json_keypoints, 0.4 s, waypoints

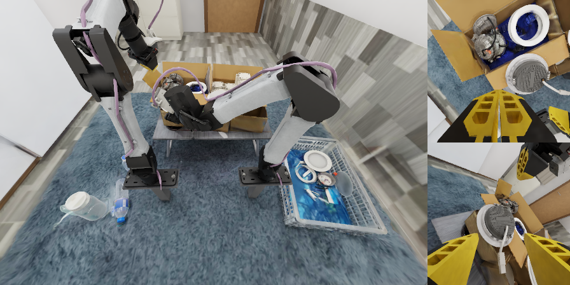R 233 129 441, 85 44 -28, 50 -54 68, 72. L 380 232 506, 27 -14 -95, -52 -85 -3, 0. Camera -248 -3 799, 61 -3 -79, -3 -100 2
{"right": {"points": [130.2, 76.4, 473.7, 209.9, 153.9, 409.2, 255.6, 104.4, 472.0]}, "left": {"points": [346.7, 248.2, 620.4, 374.5, 223.3, 505.9, 384.9, 240.4, 506.4]}}

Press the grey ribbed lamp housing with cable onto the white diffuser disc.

{"right": {"points": [121.4, 70.1, 429.5, 213.8, 129.1, 362.4, 243.1, 107.5, 447.3]}}
